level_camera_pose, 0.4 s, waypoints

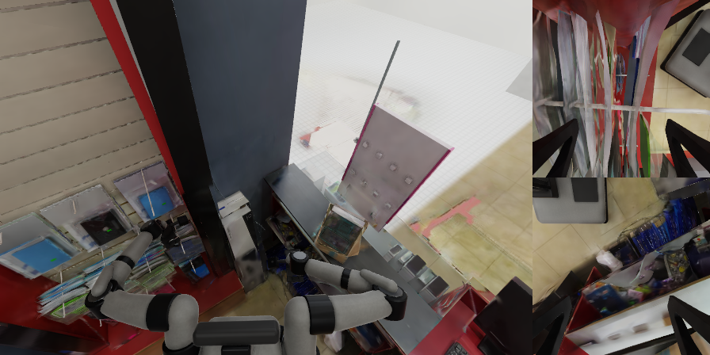R 112 1071 386, 0 100 -1, -2 1 100, 89. L -446 1076 543, 17 98 12, 54 1 -84, 81. Camera 1159, 0 76 66, 100 0 0
R528768347500600499498501600089 L388769386517598512554501416081

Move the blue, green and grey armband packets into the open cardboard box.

L388771386517598511554500416080
